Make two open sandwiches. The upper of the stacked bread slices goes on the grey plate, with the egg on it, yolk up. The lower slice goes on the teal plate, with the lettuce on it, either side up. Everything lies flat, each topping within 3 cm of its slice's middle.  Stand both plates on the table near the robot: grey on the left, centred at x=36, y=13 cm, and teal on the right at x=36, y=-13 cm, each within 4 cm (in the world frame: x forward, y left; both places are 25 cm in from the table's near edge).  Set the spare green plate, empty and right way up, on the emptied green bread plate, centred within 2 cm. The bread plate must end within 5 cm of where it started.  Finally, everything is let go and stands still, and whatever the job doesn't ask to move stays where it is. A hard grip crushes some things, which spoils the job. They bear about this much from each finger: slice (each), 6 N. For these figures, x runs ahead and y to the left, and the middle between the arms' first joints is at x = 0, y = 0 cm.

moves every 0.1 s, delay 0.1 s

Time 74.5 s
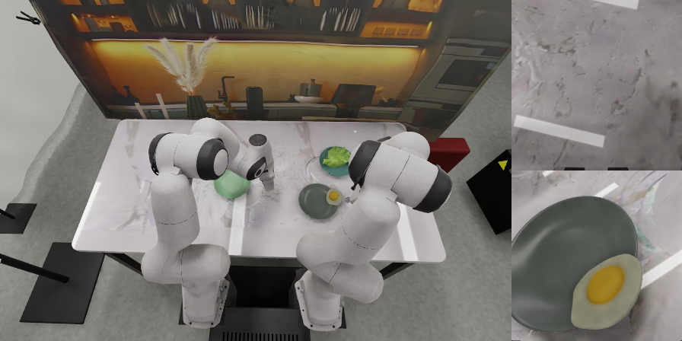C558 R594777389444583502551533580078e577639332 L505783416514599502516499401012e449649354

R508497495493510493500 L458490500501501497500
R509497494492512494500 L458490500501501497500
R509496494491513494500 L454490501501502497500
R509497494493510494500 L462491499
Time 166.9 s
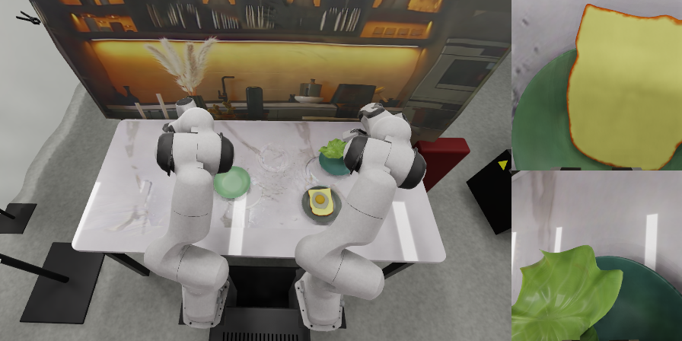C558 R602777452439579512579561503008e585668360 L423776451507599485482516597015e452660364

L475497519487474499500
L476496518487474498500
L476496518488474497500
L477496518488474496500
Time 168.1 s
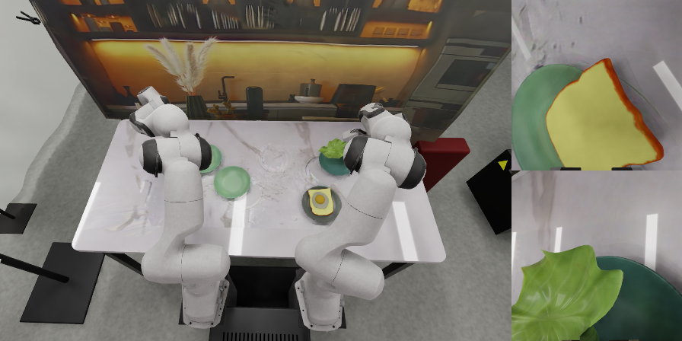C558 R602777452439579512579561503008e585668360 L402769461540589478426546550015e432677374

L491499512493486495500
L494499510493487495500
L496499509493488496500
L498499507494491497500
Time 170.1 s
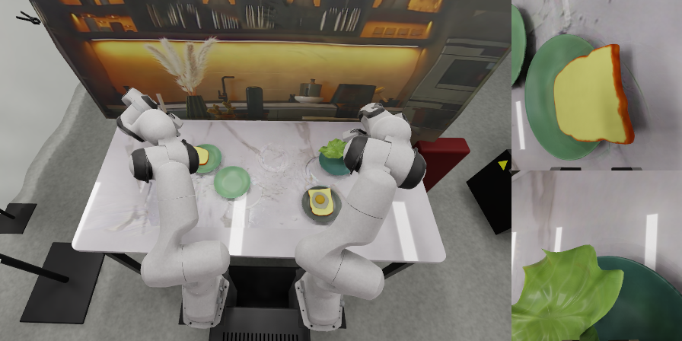C558 R602777452439579512579561503008e585668360 L396768467556581484421558521015e420688375

hold
hold
hold
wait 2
L502508492499500497540
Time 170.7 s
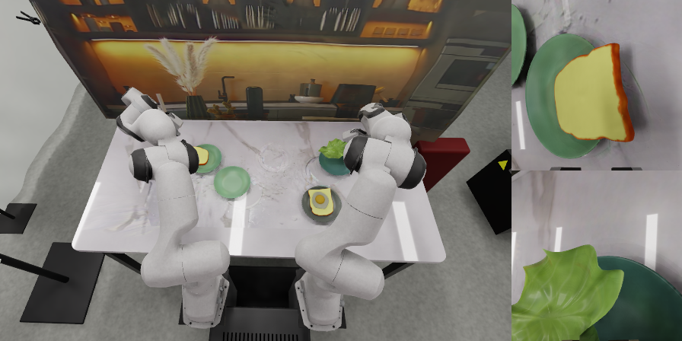C558 R602777452439579512579561503008e585668360 L396767467556581485421558521015e420688375

L503516486498500493540
L505527478497500488540
L506535473497500484526
L510537476499500486515
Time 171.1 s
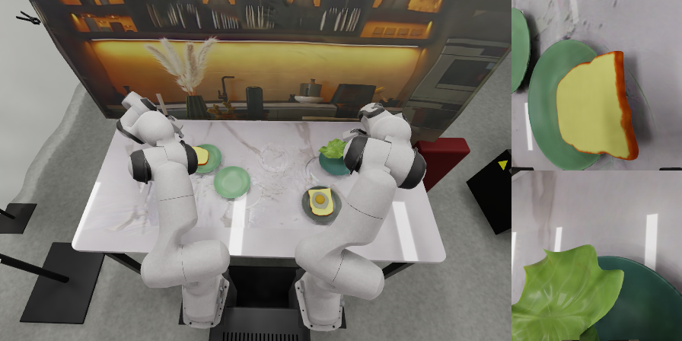C558 R602777452439579512579561503008e585668360 L396772463561577482425563518069e419690375

L512535481500500488500
L515528488501501493500
L516520493502501496500
L515513496503501498500
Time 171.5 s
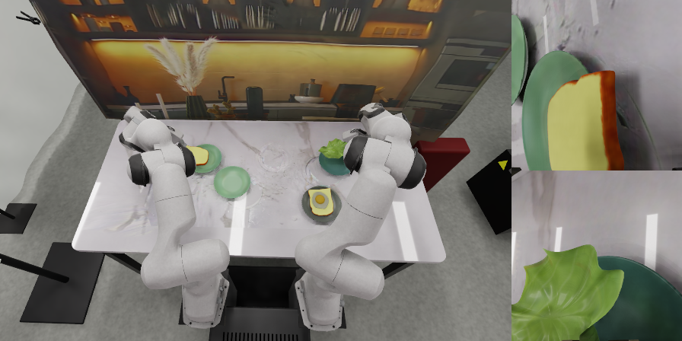C558 R602777452439579512579561503008e585668360 L399783457569570479432572516076e416694375

L512510498503500500500
L512507499504499501500
L514505498504499501500
L515502497504499501500
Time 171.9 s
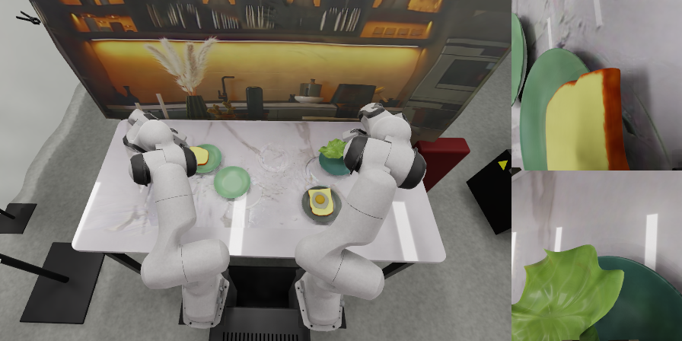C558 R602777452439579512579561503008e585668360 L402786456570568478434573516076e418694376

L516500496504499501500
L516498495504499501500
L517497494504499501500
L516497494504499501500
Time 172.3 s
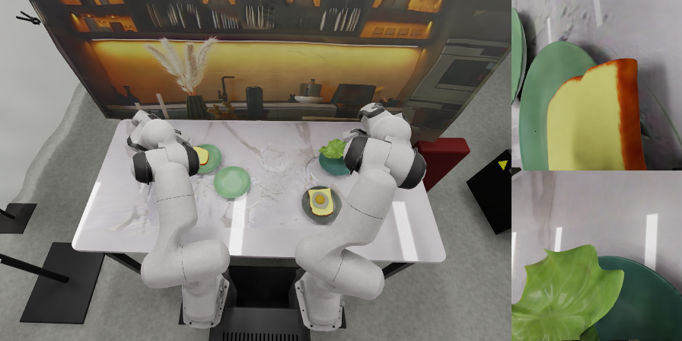C558 R602777452439579512579561503008e585668360 L406787456570568478434573516076e420693376

L515497494503499501500
L510494495502499497500
L505491496502499493500
L501488497501498489500
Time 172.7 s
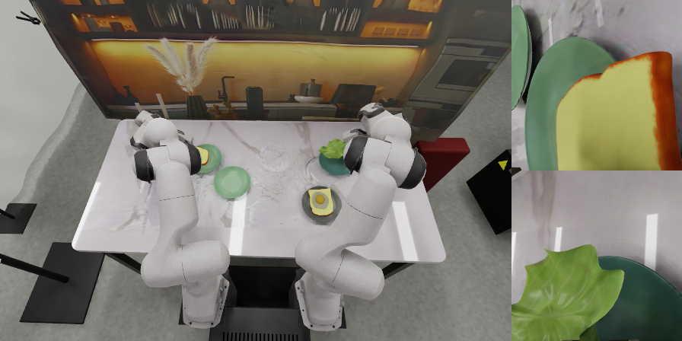C558 R602777452439579512579561503008e585668360 L410786455570568478434574516076e421690376

L498485497500499486500
L497484499499499485500
L498486501499499485500
L502490503498499486500
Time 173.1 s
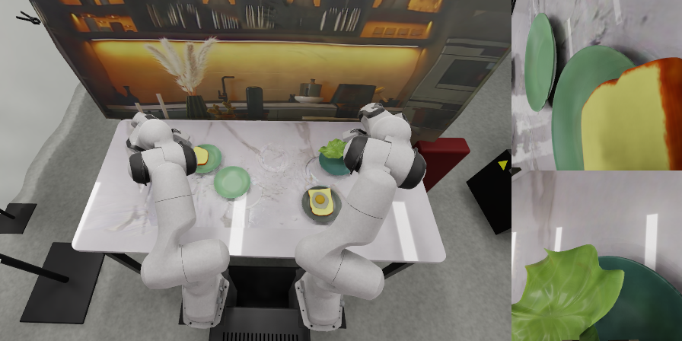C558 R602777452439579512579561503008e585668360 L410781454578558477444582514076e417692375

L505492503498499488500
L505496504499499492500
L504499504500499495500
L503500504
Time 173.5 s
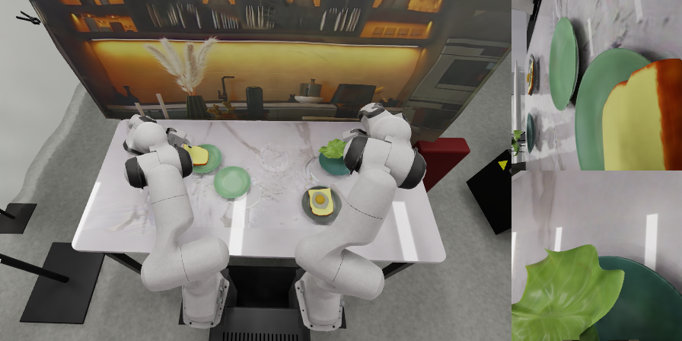C558 R602777452439579512579561503008e585668360 L410779453584548476453588512076e413695375

L502500504
L502500503
L502500503
L501501502
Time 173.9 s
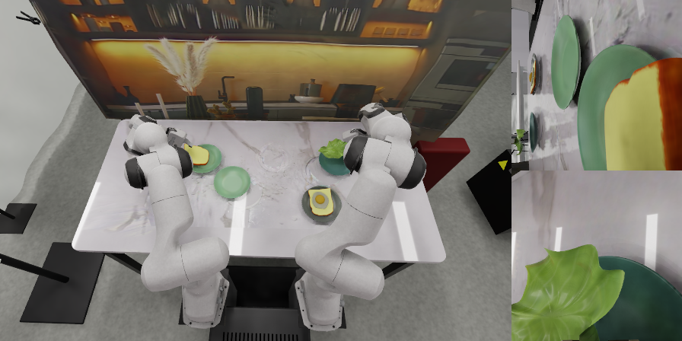C558 R602777452440579512579561503008e585668360 L411779454585547476454588512076e413696375

hold
hold
hold
hold
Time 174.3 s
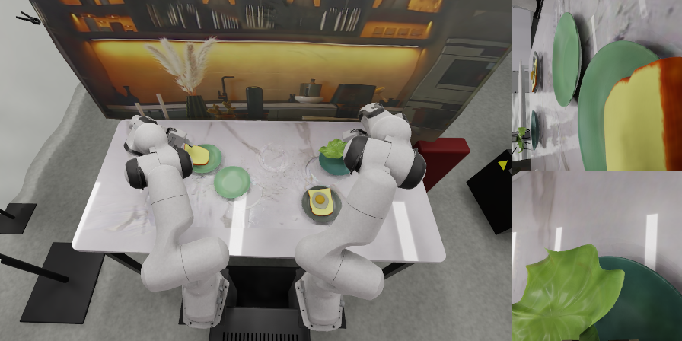C558 R602777452439579512579561503008e585668360 L411779454585547477455588512076e413697375

L500499500500500500460
L500499500500500500460
L500500500500500500460
L500500499500500500475
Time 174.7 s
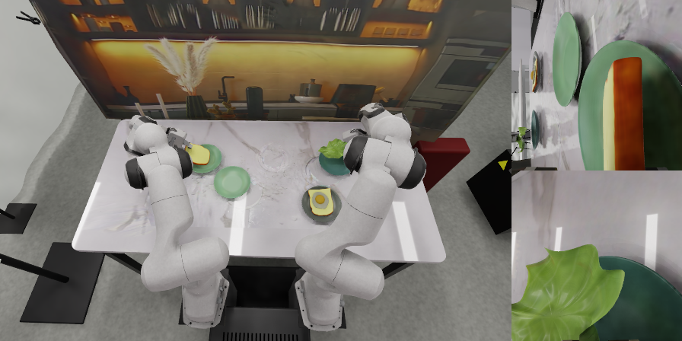C558 R602777452439579512579561503008e585668360 L411779454585547477455589512029e413697375

hold
hold
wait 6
L504496499498500496500
L508491498497501492500
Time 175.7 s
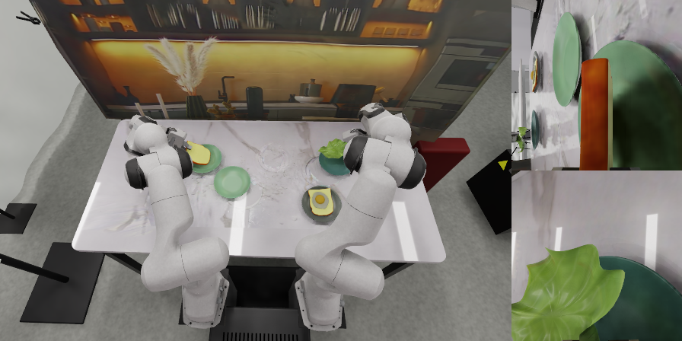C558 R602777452439579512579561503008e585668360 L411779454586546477455589512014e413697375

L512487497497500488500
L514484499497500486500
L517481499497500487500
L518479499497500488500
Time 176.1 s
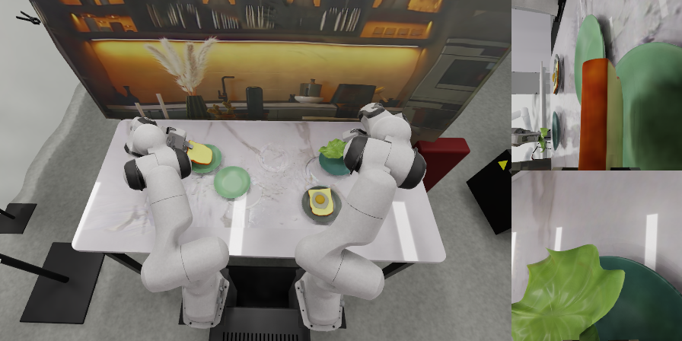C558 R602777452439579512579561503008e585668360 L415775452590535475466594509014e412698374

L517481499498500491500
L515483499498500493500
L510487499499499496500
L506490499499499497500
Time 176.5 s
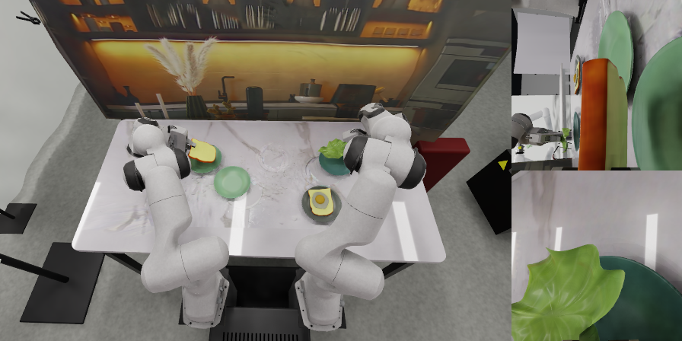C558 R602777452439579512579561503008e585668360 L419770452593526473475597507014e411698374

L503492499
L502493498
L502494499
L502494499
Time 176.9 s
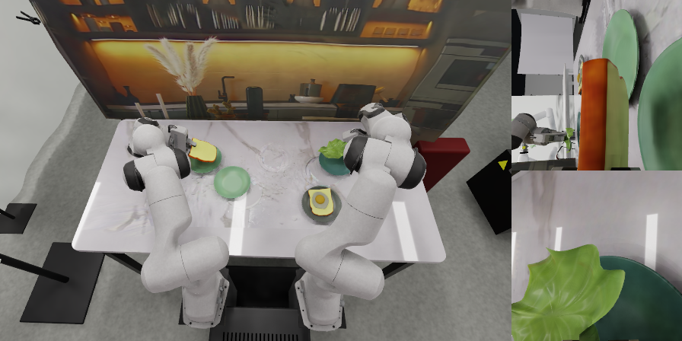C558 R602777452439579512579561503008e585668360 L420770452593525473476597507014e411698374

L502495499
L502496499
L501498499
hold
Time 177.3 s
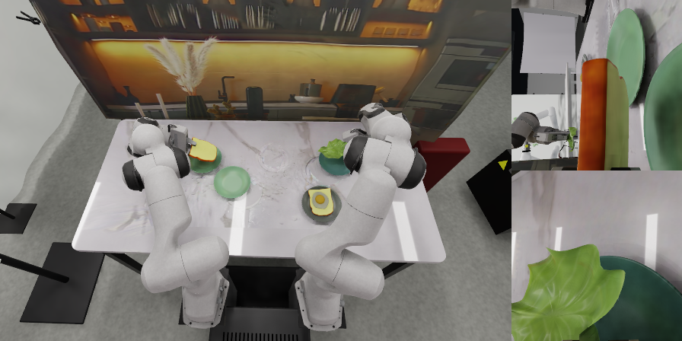C558 R602777452439579512579561503008e585668360 L420768452594523474477597506014e411696374

hold
L500503501
L500503502
L499502502
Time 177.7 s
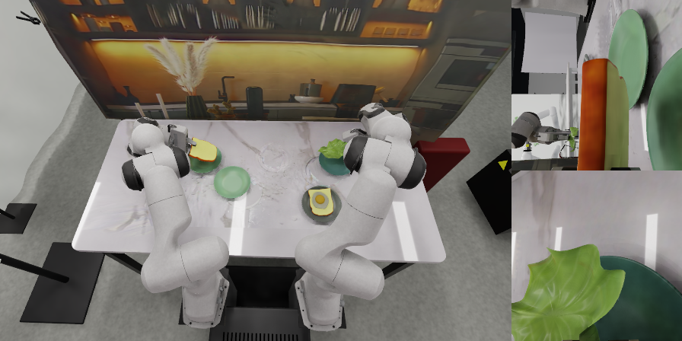C558 R602777452439579512579561503008e585668360 L421768451594523474478597505014e411696374

L499502502
L499502502
L499502502
L500502501
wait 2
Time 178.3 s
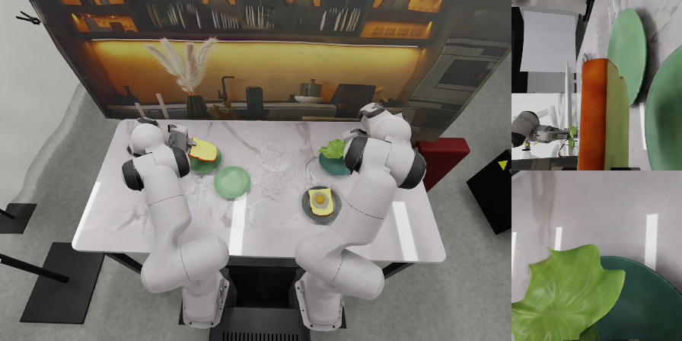C558 R602777452439579512579561503008e585667360 L420768451594524474477597506014e411695374

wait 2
R504496489 L514501501
R507492479 L529500501
R511488469 L543500501500500502500
R514484463 L551498499
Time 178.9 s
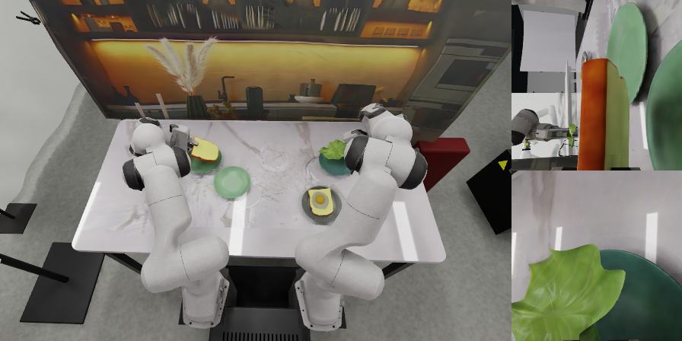C558 R603776450439579512579561502008e585666359 L424769452594524474477597506014e413695374

R515484460 L553495498
R513484461 L552493496
R511486463 L549493495501499501500
R510487466 L546494495
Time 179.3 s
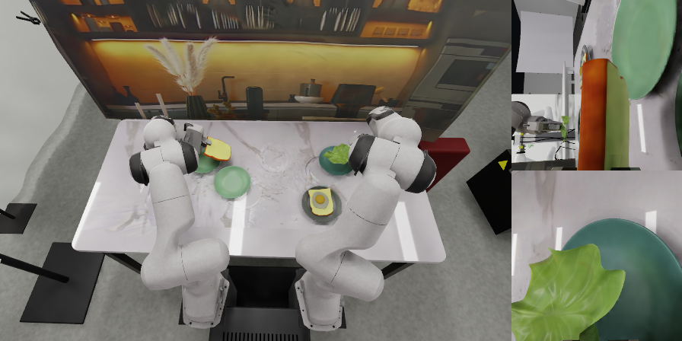C558 R607771440439578512579561501008e586659353 L440769453593525473475597506014e420689375

R508489471501497499500 L546494495
R508491474501497499500 L546495495501499501500
R507492477501497499500 L545495495
R506494481501497499500 L546495495
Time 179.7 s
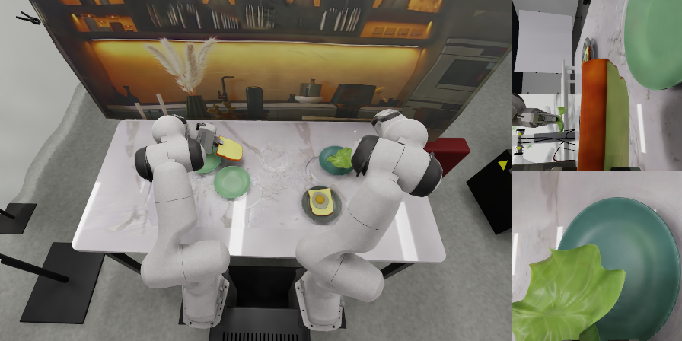C558 R609768432439578513579561501008e585654349 L454768453593526473475597506014e427683375

R506496484501497499500 L546495496501499501500
R505497486501497499500 L545495497
R504498490501497499500 L545495497
R504499493500497499500 L546495498501498502500
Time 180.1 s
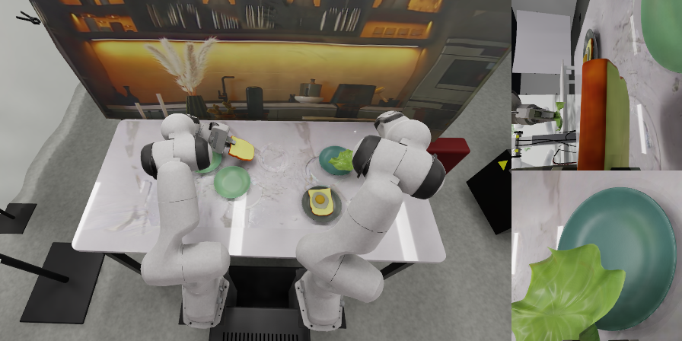C558 R610767428439578513579561501008e585652346 L469768453592527472474596507014e433680375

R503499495500497499500 L545495498
R503500497 L545495498
R503500497 L545495498
R504500497 L543496498500499502500
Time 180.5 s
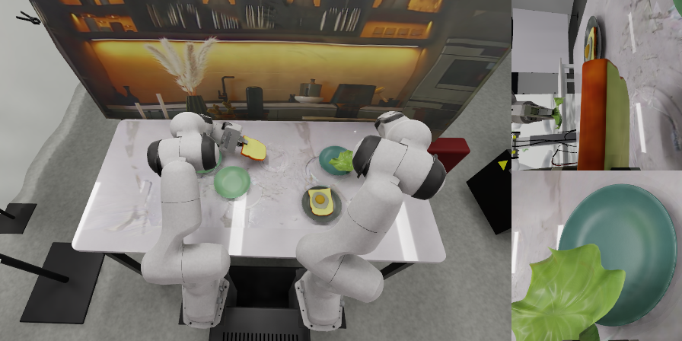C558 R610766427439578512579561501008e585652346 L484768453592528473473596508014e439677374

R503500498 L544496499
R502500499 L544496500
L544496500
L544496500
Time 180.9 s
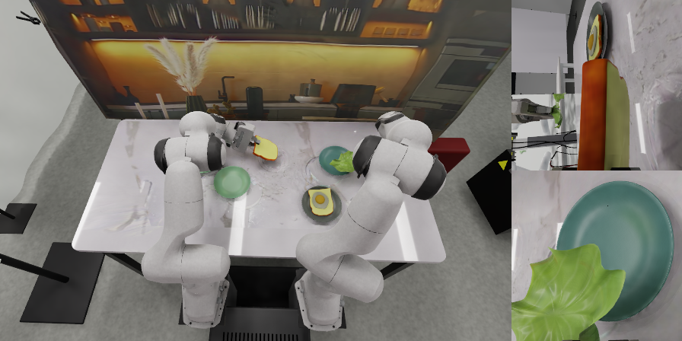C558 R611766427439579511579561503008e585651346 L498767452592529472472596509014e444676374

L544496500499498502500
L543497501
L544497501
L545496502500499502500
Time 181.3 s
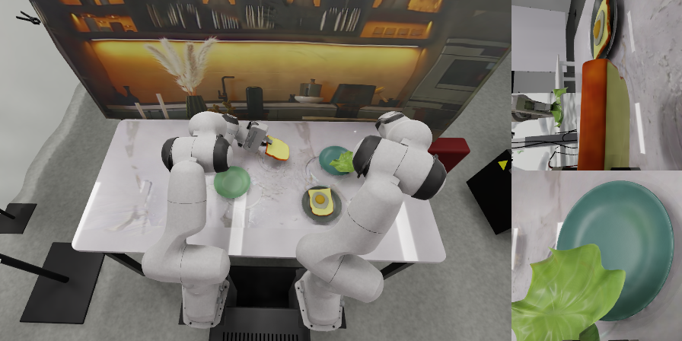C558 R611766427439579511579561503008e585651346 L513767452591530473471595508014e450676374

L544496503
L545496505
L546497507
L545499508501499501500
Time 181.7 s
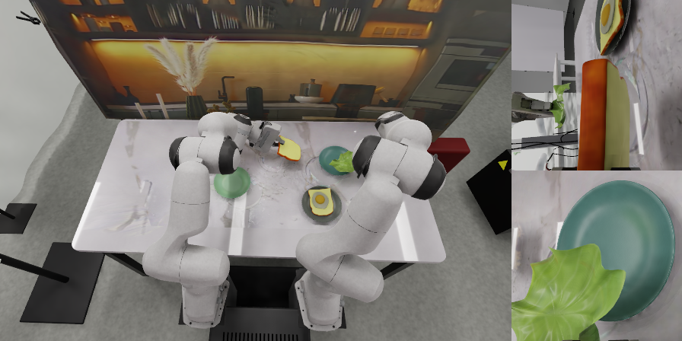C558 R610766427439579511579561503008e585651346 L527766450591531472470595508014e456676373

L546501508
L547503509
L547503509500499501500
L548504510
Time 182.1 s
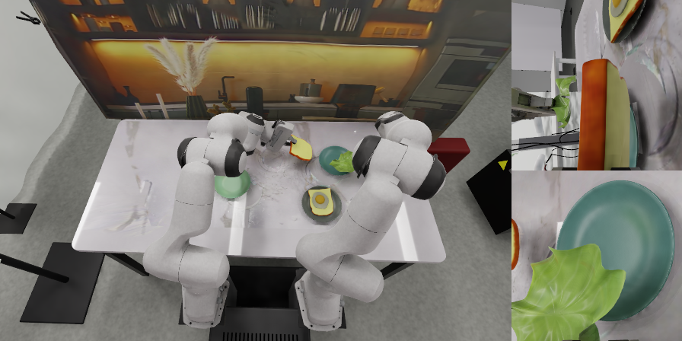C558 R611766427439579511579561503008e585651346 L541764450590533473468594509014e461677372

L545504510
L541504510
L529505510
L524505510
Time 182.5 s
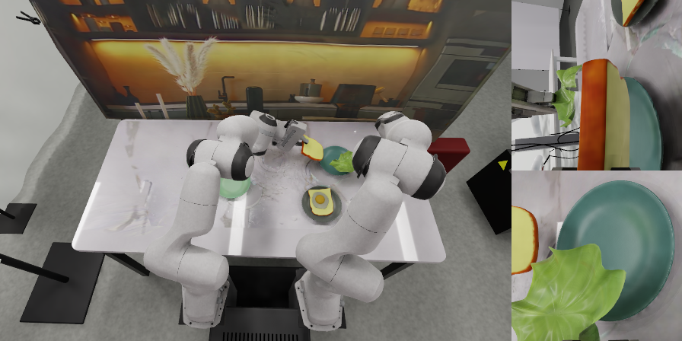C558 R611766427439579511579561503008e585651346 L554764450590534473467594509014e467681372

L520504510
L519504510500499500500
L518503509
L517504508
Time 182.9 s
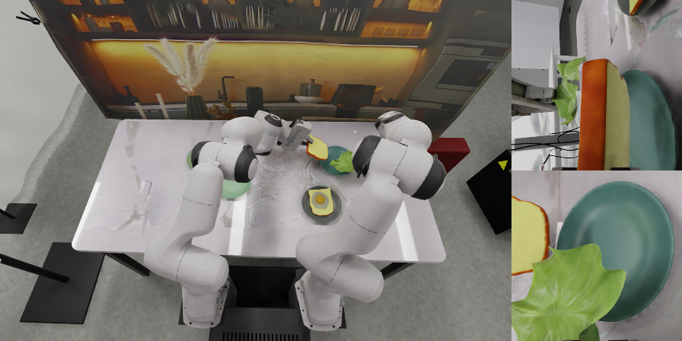C558 R611766427439579511579561503008e585651346 L559764450590534473467594509014e469684372

L513504507
L512504506
L512504506
L512504506
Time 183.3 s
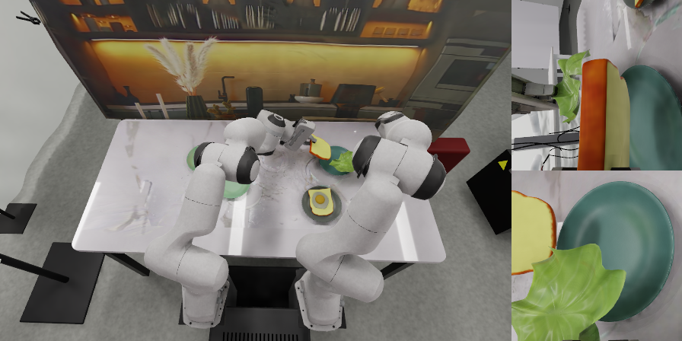C558 R611766427439579511579561503008e585651346 L562764451590534473467594509014e471685372

L512504506
L510504506
L507504505
L505504505
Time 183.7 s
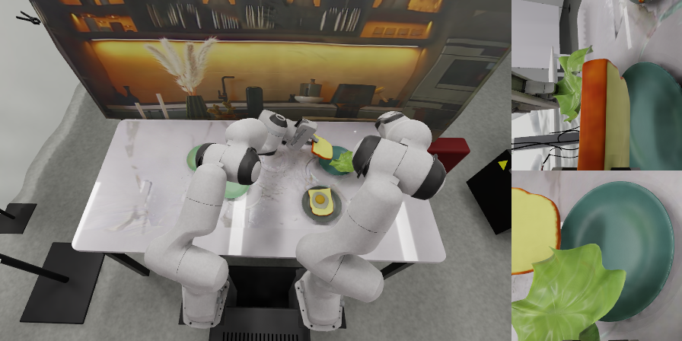C558 R611766427439579511579561503008e585651346 L564764451590534473467594509014e472686372

L504504505
L504504505
L504504505
L504504504
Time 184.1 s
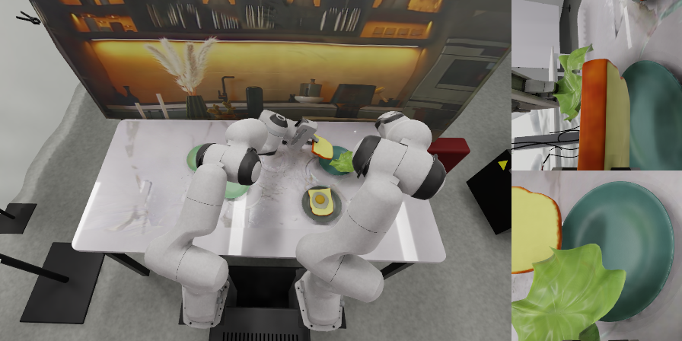C558 R611766427439579511579561503008e585651346 L565764451590534473467594509014e472687372

L503503503
L502502502
hold
hold
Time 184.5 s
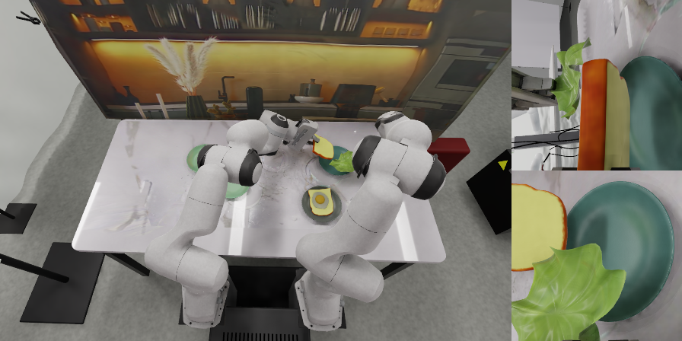C558 R611766427439579511579561503008e585651346 L566765452590534473467594509014e473689373

hold
hold
hold
hold
hold
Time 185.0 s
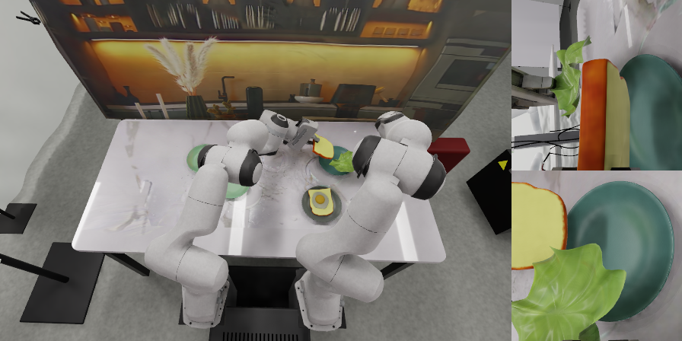C558 R611766427439579511579561503008e585652346 L566765453590534474467594509014e473689373

hold
L499499498
L499499498
L506508497501500504500
L512517495502500508500
L517524494503501511500
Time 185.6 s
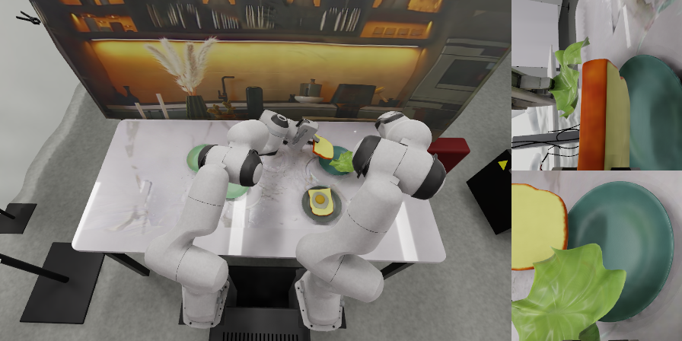C558 R611766427439579511579561503008e585652346 L566766452590535474466594509014e474689372

L519527493503501512500
L516526495503501511500
L510520499503501508500
L506518502502501506500
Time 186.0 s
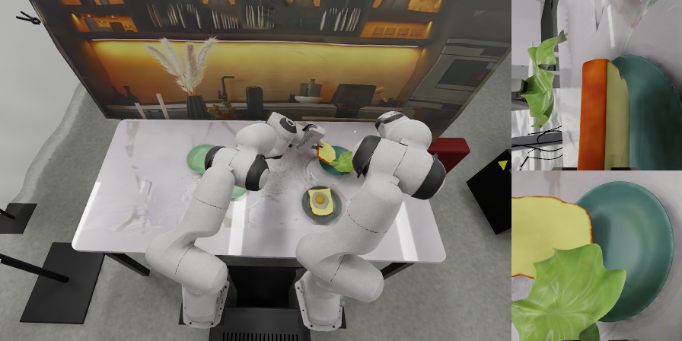C558 R611766427439579511579561503008e585652346 L572772449586544475457590511014e479691370

L503516504502501505500
L502516504502501504500
L503515503502501504500
L503513502501501504500
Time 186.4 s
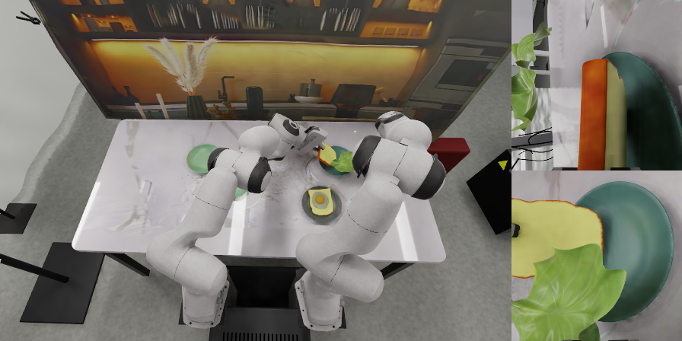C558 R611766427439579511579561503008e585652346 L573775449585547475454588512014e480693370

L503513502501501503500
L503514502501501503500
L503514502
L502512502
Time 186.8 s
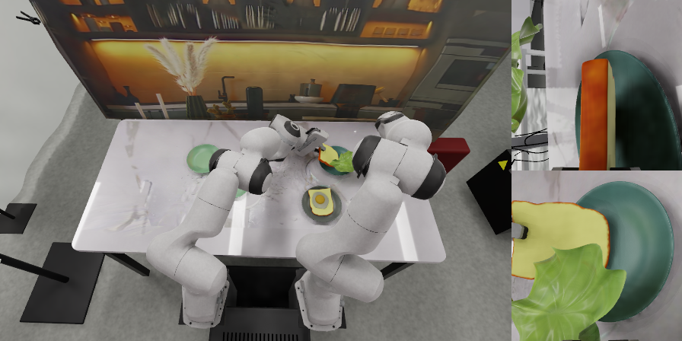C558 R611766427439579511579561503008e585652346 L574778449584548475453587512014e481695370

L501509502
L500507503
L499505503
L499505503
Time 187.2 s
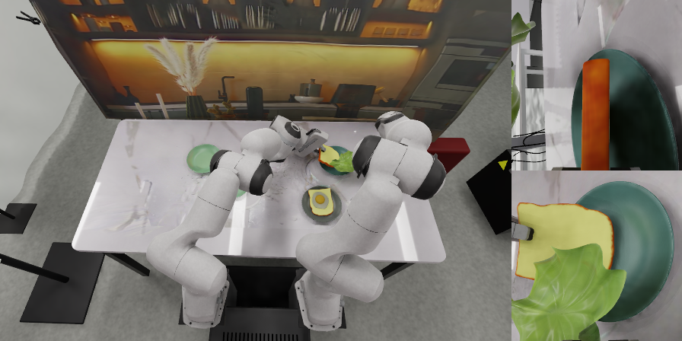C558 R611766427439579511579561503008e585652346 L575779449584549475453587512014e482696370

L499505502
L500505502
L500504501
L501502501
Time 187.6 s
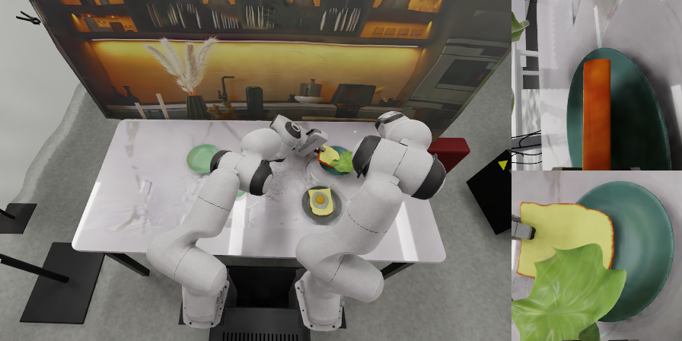C558 R611766427439579511579561503008e585652346 L574780449583550475451586513014e482697370

hold
hold
hold
hold
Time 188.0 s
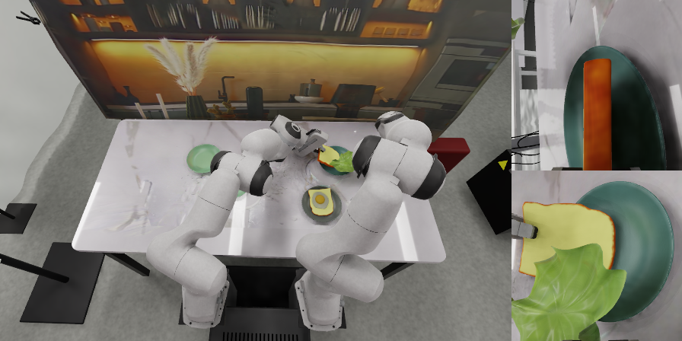C558 R611766427439579511579561503008e585652346 L574780450582551475451586514014e482698370

hold
hold
L499500499500500499540
L499500500500500499540
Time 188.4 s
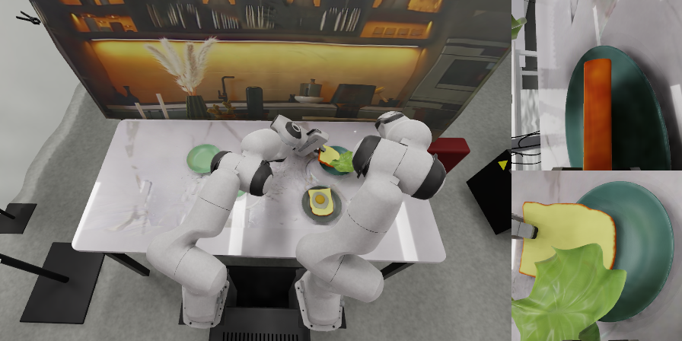C558 R611766427439579511579561503008e585652346 L575780450583551475451586514021e482698370

L499500500500500499540
L498500500500500499528
L498500500500500500516
hold
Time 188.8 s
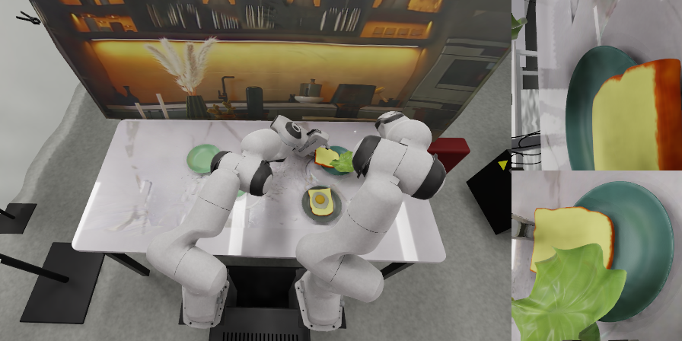C558 R611766427439579511579561503008e585652346 L575780449583550475451586513075e482698370

hold
hold
hold
L501503499502501505500
L501506499503501511500
